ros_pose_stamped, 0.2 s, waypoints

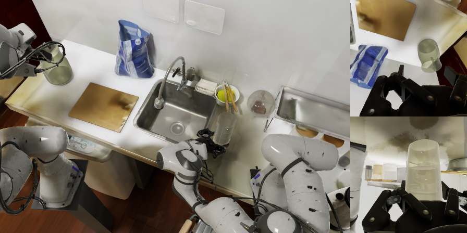R 159 -248 111, 51 -78 -38, 83 55 -1, 74. L 345 532 385, 47 -1 -88, 0 100 -1, 88. Camera -428 -56 1222, 53 2 -85, 4 -100 0
right_pose: {position: {x: 0.1593, y: -0.2483, z: 0.1113}, orientation: {x: 0.390, y: 0.732, z: -0.270, w: 0.490}}
right_gripper: {position: 0.0741}
left_pose: {position: {x: 0.3449, y: 0.5322, z: 0.3853}, orientation: {x: -0.002, y: 0.970, z: -0.004, w: 0.244}}
left_gripper: {position: 0.0883}

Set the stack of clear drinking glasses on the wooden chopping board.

right_pose: {position: {x: 0.1445, y: -0.2115, z: 0.1115}, orientation: {x: 0.358, y: 0.748, z: -0.241, w: 0.504}}
right_gripper: {position: 0.0336}
